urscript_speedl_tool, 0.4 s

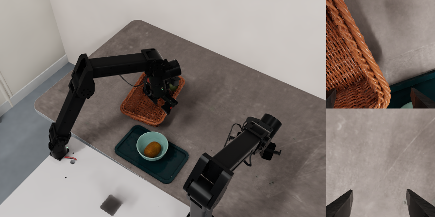R 322 1023 638, 17 89 42, 92 0 -38, 52. L -2 1040 839, 13 99 -6, 61 -12 -78, 74. Camera 1154, 0 78 63, 100 0 0

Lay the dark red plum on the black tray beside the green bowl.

speedl(in_tool([0.000, 0.000, 0.000, 0.00, 0.00, 0.00]), a=5) # right
rq_move(101) # right
speedl(in_tool([0.119, -0.185, -0.012, -0.10, 0.21, 0.33]), a=5) # left
rq_move(38) # left
